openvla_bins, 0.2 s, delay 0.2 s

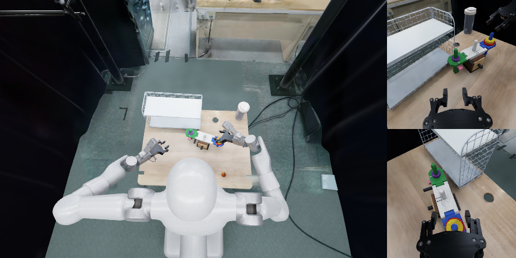R 165 44 1284, -64 -14 76, 58 -74 35, 60. L -181 101 1257, 65 -38 66, 68 67 -28, 31. Camera 1415, -1 -38 -92

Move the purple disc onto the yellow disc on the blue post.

90 127 144 126 140 121 189 128 128 128 128 128 128 114
